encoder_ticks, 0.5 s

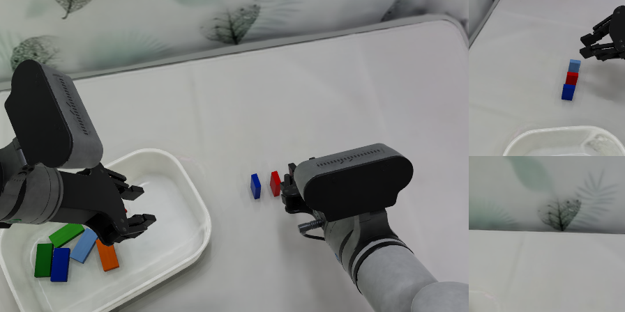R joints 35 104 -154 -99 -13 70 87, 414 -88 88, 75 13 -64, 17 -99 0, 20. L joints -34 -91 103 82 106 74 -135, 378 112 129, 16 -51 -85, -95 -31 1, 30. Camera 139 33 747, 42 -5 -91, -13 -99 0
2448,3231,293,916,1898,2841,3042,20,1660,1017,3225,2978,3248,2893,514,30

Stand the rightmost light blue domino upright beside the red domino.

done
